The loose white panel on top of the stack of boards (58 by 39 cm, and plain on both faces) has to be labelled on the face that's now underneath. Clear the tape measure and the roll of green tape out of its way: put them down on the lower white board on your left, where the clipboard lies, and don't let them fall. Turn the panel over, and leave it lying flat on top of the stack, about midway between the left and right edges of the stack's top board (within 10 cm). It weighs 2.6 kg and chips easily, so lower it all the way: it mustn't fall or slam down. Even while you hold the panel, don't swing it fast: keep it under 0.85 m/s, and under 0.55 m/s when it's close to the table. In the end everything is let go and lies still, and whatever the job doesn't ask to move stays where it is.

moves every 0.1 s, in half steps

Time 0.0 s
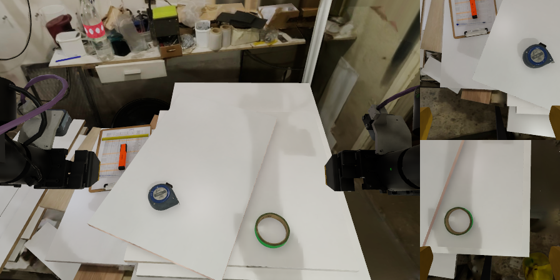C549 R567603316499589545600503498093 L428605322494589545600505502093

L517520507500494500500
L533540512498490498500
L554568522498480498500
L564572527502472500500
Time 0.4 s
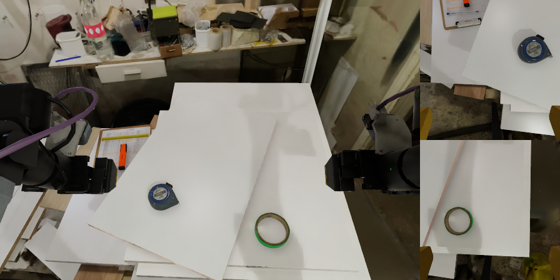C549 R567603316499589545600503498093 L435616323495592538600505502093

L573582537508460499500
L575586545510452499500
L578592552512446499500
L579600560512444499500
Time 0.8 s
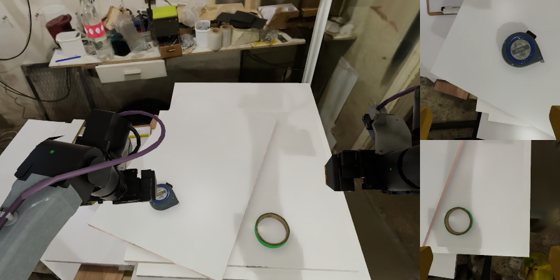C549 R567603316499589545600503498093 L451633327489593534599506515093

L575604561510446499500
L570598557510448497500
L556574550512454497500
L547560543512460497500
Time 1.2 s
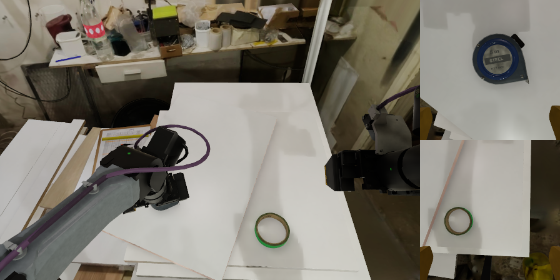C549 R567603316499589545600503498093 L463650333483594530594506533093

L524534528510470499500
L507516518508478501500
L495500510508484501500
L492498507506490504500
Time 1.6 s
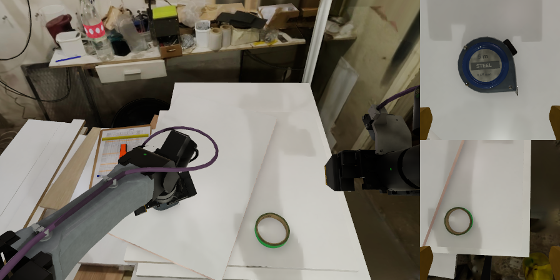C549 R567603316499589545600503498093 L466653335482593531591504541093

L494498504504492504500
L494500502502494506500
L494500502502496504500
hold
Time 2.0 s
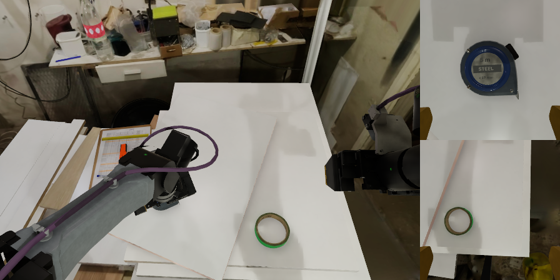C549 R567603316499589545600503498093 L465652336480593532590504543093

hold
hold
hold
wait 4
L495520508498508500500
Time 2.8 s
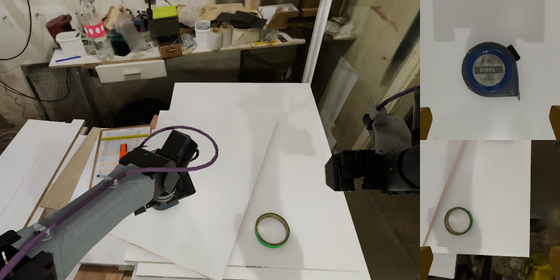C549 R567603316499589545600503498093 L465653336479592532590505544093

L489540519498516500500
L486564529498518500500
L485578537498518498500
L491568539500514496500
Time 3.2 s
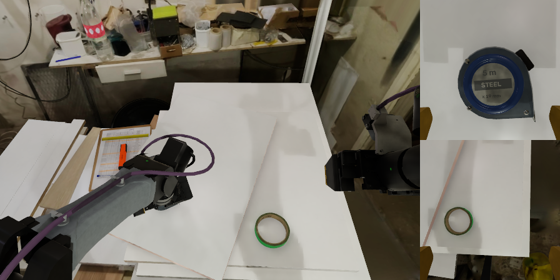C549 R567603316499589545600503498093 L462663339478593531591508540093

L499554536504512494500
L504540534504510494500
L504536530504508494500
L501526520502508494500
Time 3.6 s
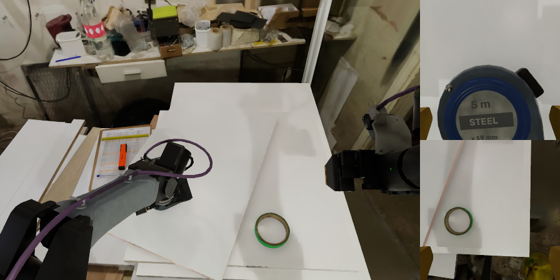C549 R567603316499589545600503498093 L462670343479592533592508538093

L501516512500506494500
L502506506500506494500
L502504504500506494500
L502504502498506494500
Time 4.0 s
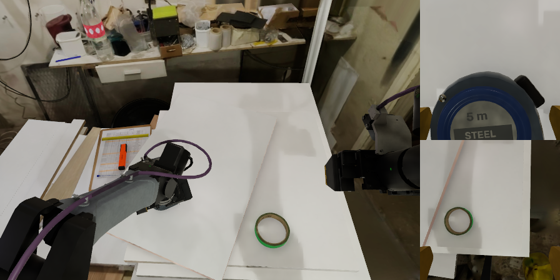C549 R567603316499589545600503498093 L462671344480592534593506537093

L502504500498506494500
L500504498498504496500
L502502498
hold
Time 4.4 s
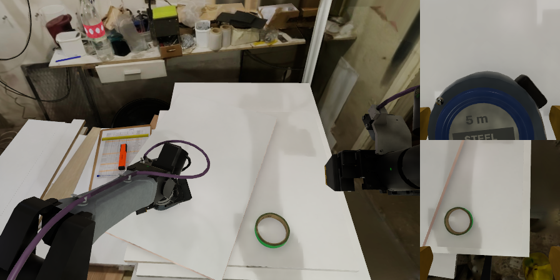C549 R567603316499589545600503498093 L462672344482593533593505535093

hold
hold
hold
hold
L498498500500500500460
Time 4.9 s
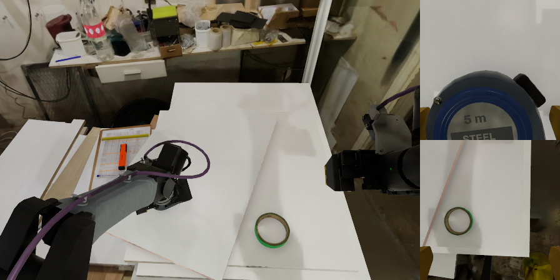C549 R567603316499589545600503498093 L462672344483593533594505535084

L498498500500500500460
L500498502500500500460
L500498500500500500460
L500498500500500500460
